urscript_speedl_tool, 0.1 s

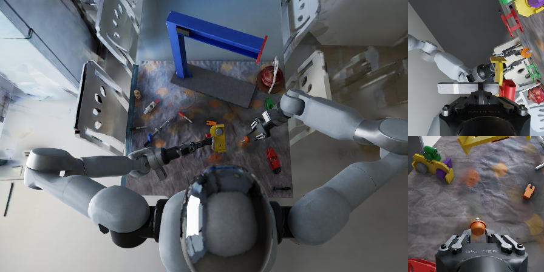R 193 1164 371, -45 88 -17, -38 -2 92, 27. L 7 1027 313, 95 -17 28, 1 87 50, 10. Camera 1217, -1 95 31, 100 1 0

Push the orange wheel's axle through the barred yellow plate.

speedl(in_tool([0.000, 0.000, 0.000, 0.00, 0.00, 0.00]), a=5) # right
rq_move(255) # right
speedl(in_tool([0.000, 0.000, 0.000, 0.00, 0.00, 0.00]), a=5) # left
rq_move(255) # left
